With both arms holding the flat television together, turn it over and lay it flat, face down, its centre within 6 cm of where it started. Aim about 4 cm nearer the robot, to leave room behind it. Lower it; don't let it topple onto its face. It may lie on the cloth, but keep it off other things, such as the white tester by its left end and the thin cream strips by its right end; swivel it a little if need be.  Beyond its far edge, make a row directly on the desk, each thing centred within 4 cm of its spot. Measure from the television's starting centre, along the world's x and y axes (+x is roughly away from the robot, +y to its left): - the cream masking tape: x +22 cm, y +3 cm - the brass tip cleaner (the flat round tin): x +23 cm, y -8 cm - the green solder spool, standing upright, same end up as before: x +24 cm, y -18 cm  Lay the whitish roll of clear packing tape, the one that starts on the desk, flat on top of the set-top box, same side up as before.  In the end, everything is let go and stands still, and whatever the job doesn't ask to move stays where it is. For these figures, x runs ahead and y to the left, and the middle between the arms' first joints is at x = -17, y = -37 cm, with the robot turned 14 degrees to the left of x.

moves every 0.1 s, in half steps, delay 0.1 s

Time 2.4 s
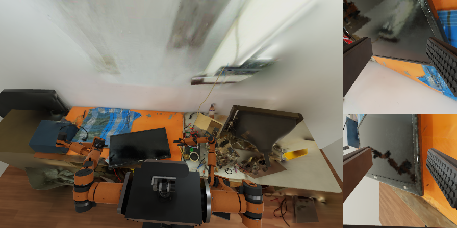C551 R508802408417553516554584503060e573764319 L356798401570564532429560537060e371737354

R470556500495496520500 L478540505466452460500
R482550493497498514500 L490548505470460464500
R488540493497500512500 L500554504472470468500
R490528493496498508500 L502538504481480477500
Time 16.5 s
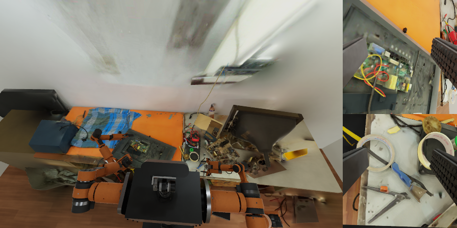C551 R567805355449581530512473595067e634763264 L413799424565564540573432490068e411761337

R619502451466522496500 L639506482517528517500
R604500458470520496500 L637508482517528517500e551522443
R570500470480514497500 L637508480515528519500e532524440
R545500481488508499500 L635510476515528519500
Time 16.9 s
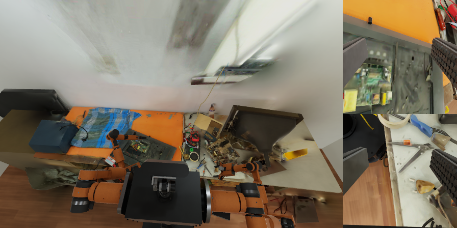C551 R591805345455588517527495596067e645756262 L442800420564569535577446466068e426764327

R519500491494504498500 L633508472515528517500
R504500498 L630508470515528515500e521514457
L630508464515528515500e501520456
L624512456515528515500
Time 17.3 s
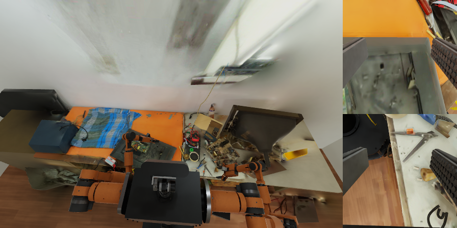C551 R594805343456589515530499595067e647754261 L471801415562573530573460445068e434766318

L621510455515526513500
L621508453513524513500e503510476
L617508447511524513500e485512487
L611512443513526511500
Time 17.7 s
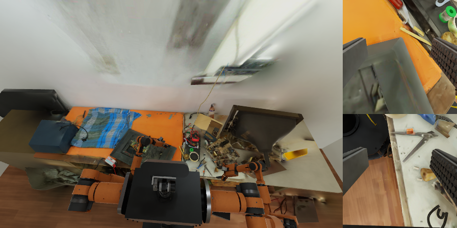C551 R594805343456589515530499595067e647754261 L497802405560575526564473428068e437768312

L609510441511524509500
L607510439511522509500e500502502
L609508439511524509500e491502517
L605510440511526511500
